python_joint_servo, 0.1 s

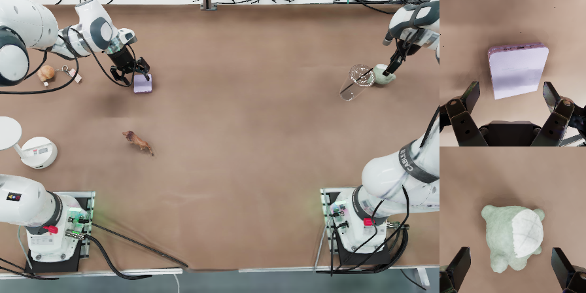R joints -12 22 -10 -117 7 140 -82, 552 -750 88, 0 0 -100, 83 -56 0, 85. L joints -8 35 -9 -108 -22 130 -5, 539 286 27, -25 -30 -92, 11 -95 28, 85. Camera -157 -17 1035, 37 -2 -93, -3 -100 1
right.servo_j([-0.214, 0.388, -0.183, -2.042, 0.117, 2.438, -1.430])
right.gripper.move(0.085)
left.servo_j([-0.140, 0.611, -0.158, -1.877, -0.390, 2.273, -0.080])
left.gripper.move(0.085)

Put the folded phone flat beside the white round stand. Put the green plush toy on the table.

left.servo_j([-0.175, 0.672, -0.135, -1.812, -0.335, 2.269, -0.112])
